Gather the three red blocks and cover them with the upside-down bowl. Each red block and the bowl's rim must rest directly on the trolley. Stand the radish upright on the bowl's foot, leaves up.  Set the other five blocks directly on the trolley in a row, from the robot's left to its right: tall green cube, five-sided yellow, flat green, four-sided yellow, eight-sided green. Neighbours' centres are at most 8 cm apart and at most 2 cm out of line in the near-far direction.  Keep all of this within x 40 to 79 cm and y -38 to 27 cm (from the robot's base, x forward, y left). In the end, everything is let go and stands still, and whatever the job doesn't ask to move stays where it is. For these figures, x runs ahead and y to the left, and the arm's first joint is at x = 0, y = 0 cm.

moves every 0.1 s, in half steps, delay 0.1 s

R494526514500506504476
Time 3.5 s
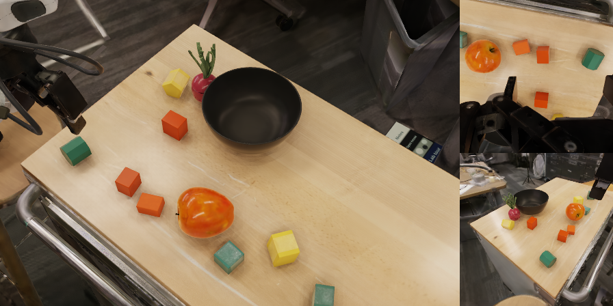C556 R447644359520598500416517552088e397558247

R488550530502510508476
R482574546502516510479
R484566544502514510489
R482572548502516510500
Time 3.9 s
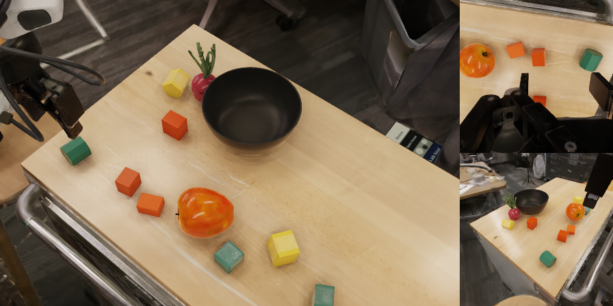C556 R446650362517599499418515555065e399557251

R482572552504518512500
R482576556504520512500
R486560548504516510500
R488562550504518512500
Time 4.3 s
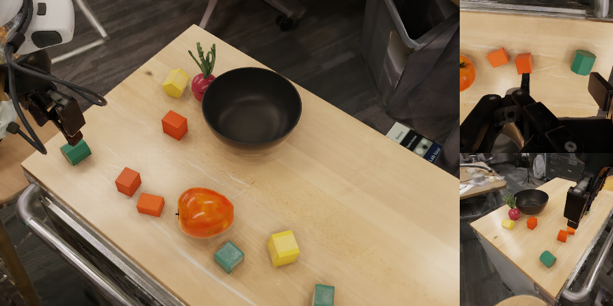C556 R443661367513599498421511561064e404556259

R486564556504518512500
R486566560504520512500
R488556554504518512500
R490552552504516510500
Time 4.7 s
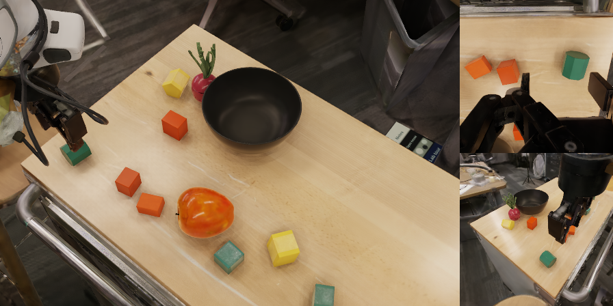C556 R440671372508600498426507567064e409556267

R492544548504514510500
R492538544504514508500
R494532540502512508500
R496526536502510506500
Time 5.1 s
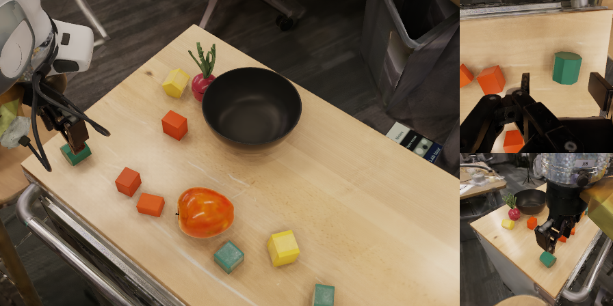C556 R439679377504600499429504571064e414557275

R498520532502508506500
R498516530504508504500
R500514526504508504500
R500512526504508504500
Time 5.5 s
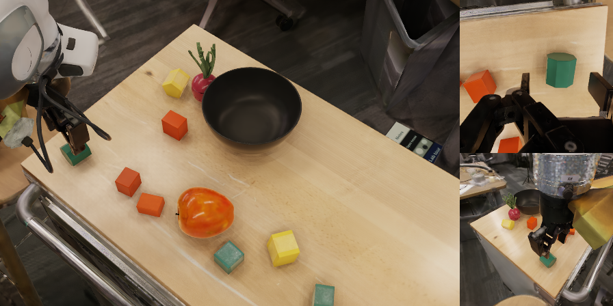C556 R438682379501600499431502573064e416558279

R500512524502508504500
R500508522502506502500
R500504520
R502500518
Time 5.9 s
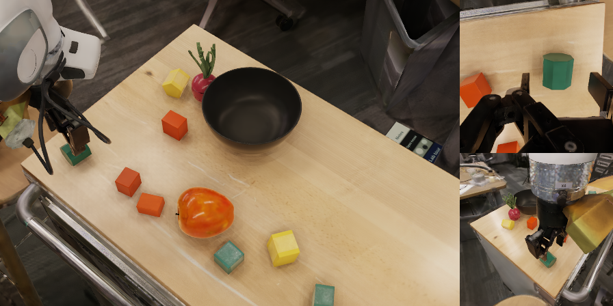C556 R437685381500600499433501574064e418559281

R504498516
R504496514
R504496512
R504498508
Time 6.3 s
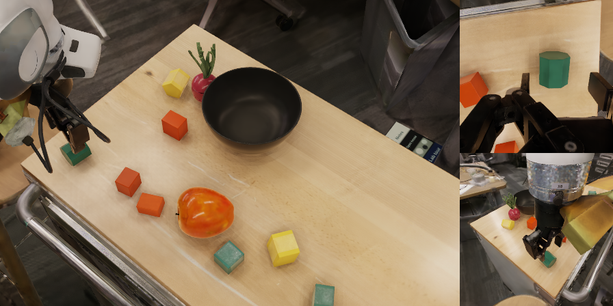C556 R437684382500600500434500575064e418559281

R504500504
hold
hold
hold
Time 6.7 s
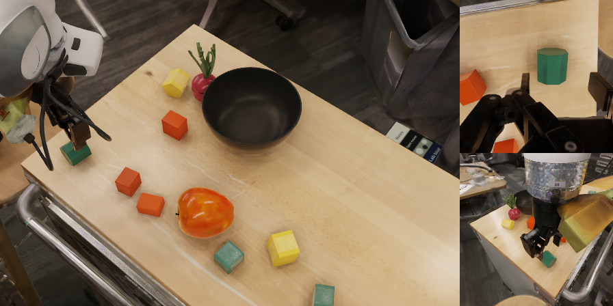C556 R437684383500600500434500575064e418559282

hold
hold
R500524498
R500546500
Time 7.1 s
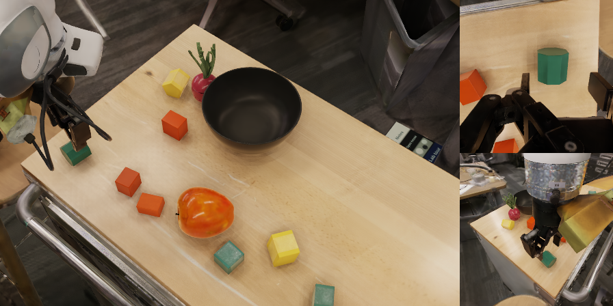C556 R438684383500600500434500575064e419559282

R500560498
R498564496
R498554494
R500542492
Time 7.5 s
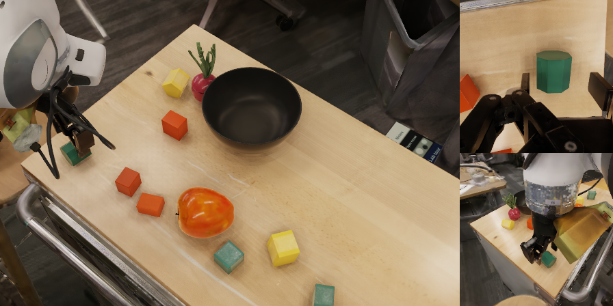C556 R437691384500600500434500575064e421561286

R502526492
R502518490
R504510490500500500460
R504506488500500498460
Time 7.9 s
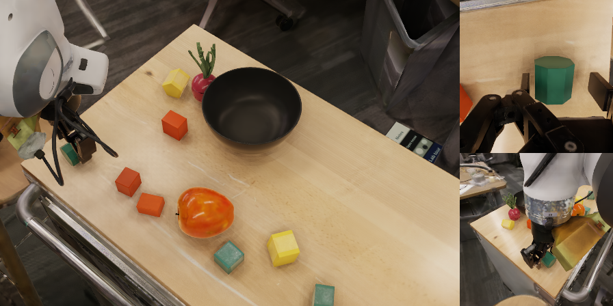C556 R437696384499600500434500575062e423562289

R504504488500500498460
R504502488500500498460
R504502488500500500460
R502502488500500500463
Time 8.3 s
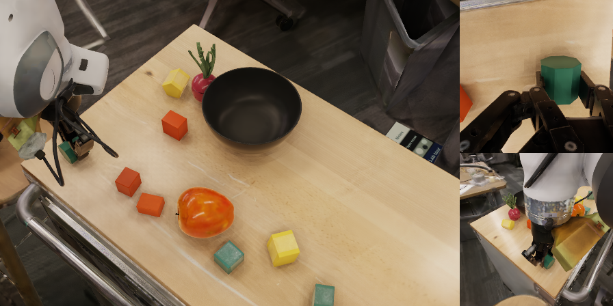C556 R437696384500600500434500575037e424562289

R508458488500500500463
R512414488500500500463
R536400490500498500490
R554400488498494500490
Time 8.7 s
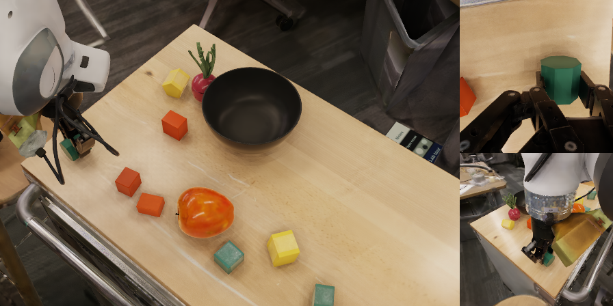C556 R439692384501600501434500575037e423561287

R566416490498492502490
R576444492496490504490
R582468494496490506490
R584482498496490508490
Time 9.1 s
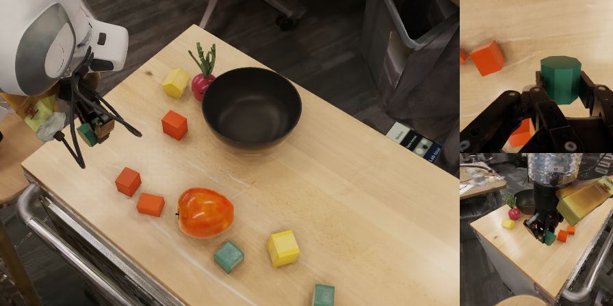C556 R450682383503600502433501574037e420559281

R586490502494490508490
R586494506494490508490
R586494510494490508490
R588494504496488508490
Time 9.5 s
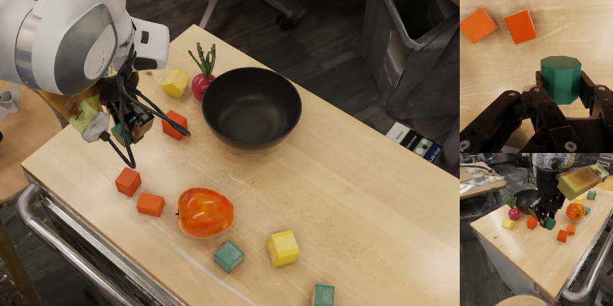C556 R464681382503600502431501573037e424560282

R590494496496488506490
R590494488494488506490
R588494476494488506490
R584492470494488506490
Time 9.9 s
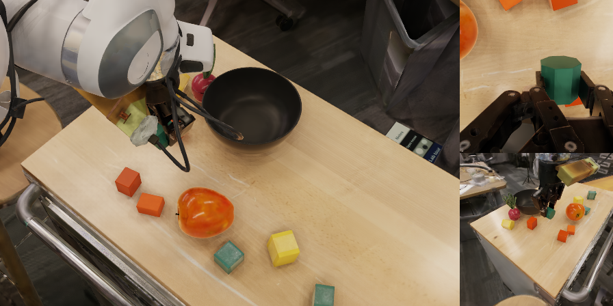C556 R479681380502600502429500570037e429561284

R582492464496488506490
R580492458496488506490
R578492456496488506490
R576492456496488506490
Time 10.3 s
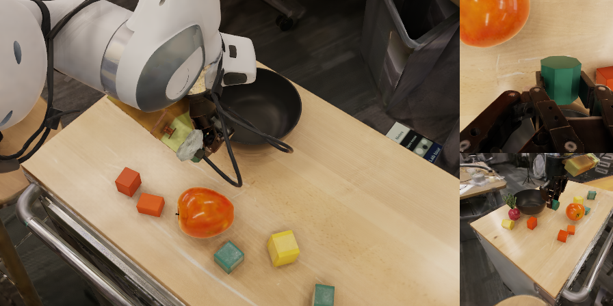C556 R493681373503600502427501568037e432562283

R574500458496490506490
R572508460496490506490
R568516462498490506490
R546512478498490506490
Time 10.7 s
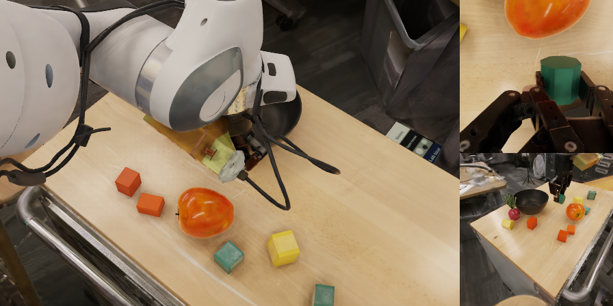C556 R504682365503600501425501566037e435563283

R530526492498492506490
R514534506500492506490
R508540512500494504490
R510538512502494502490
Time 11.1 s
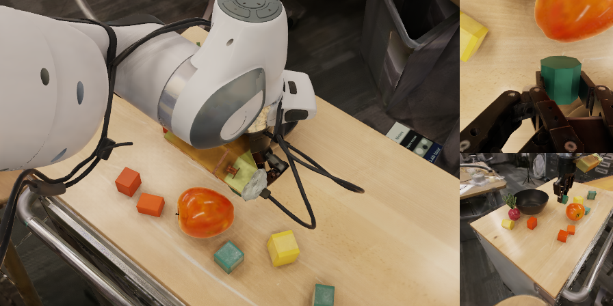C556 R509686361501600499424501565037e439564283

R512534510502494502490
R512526508
R512520506
R512516506
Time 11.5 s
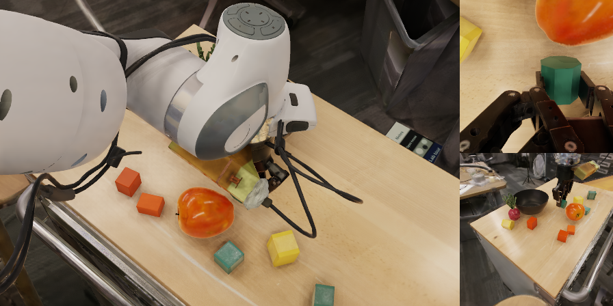C556 R509692362500600500424500565037e441566285

R510512506
R506510504
R502510502
R502506502
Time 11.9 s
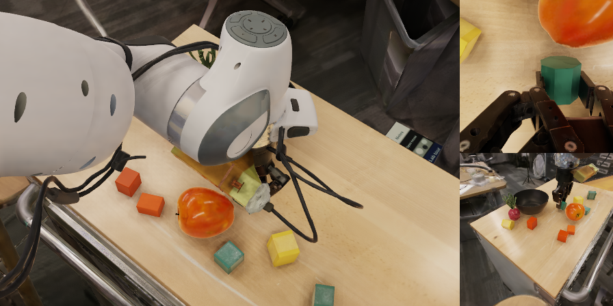C556 R510694362500600500424500565037e443567286

R502504500
hold
hold
hold
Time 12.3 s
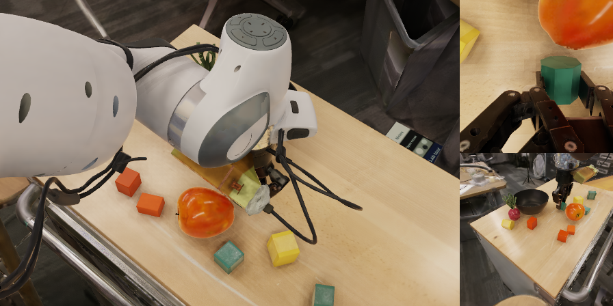C556 R510695361500600500424500565037e443567286

hold
hold
hold
hold
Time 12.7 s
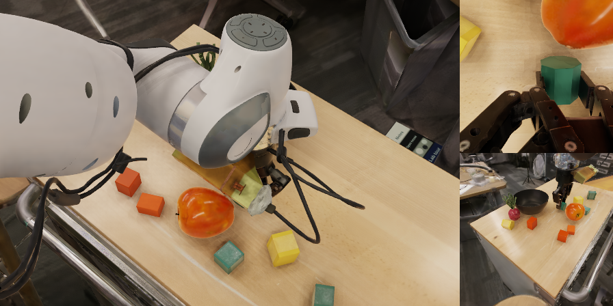C556 R510695361500600500423500563037e443567286

hold
R500500502500500500514
R500502502500500500513
R500500502500500500513
